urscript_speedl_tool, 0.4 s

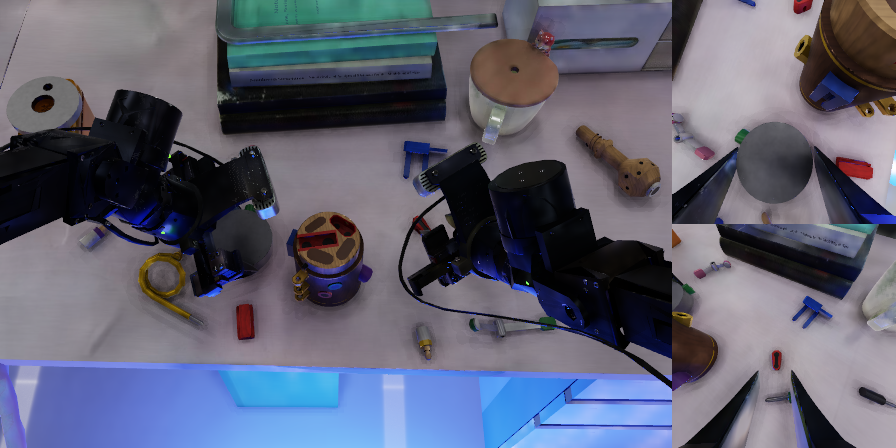R 110 642 341, -40 70 59, 83 0 56, 33. L -113 655 339, 50 85 17, 31 1 -95, 74. Camera 682, -1 88 48, 100 1 0

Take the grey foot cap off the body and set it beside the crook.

speedl(in_tool([0.000, 0.000, 0.000, 0.00, 0.00, 0.00]), a=5) # right
rq_move(161) # right
speedl(in_tool([-0.007, 0.000, 0.010, 0.00, 0.03, 0.00]), a=5) # left
rq_move(71) # left
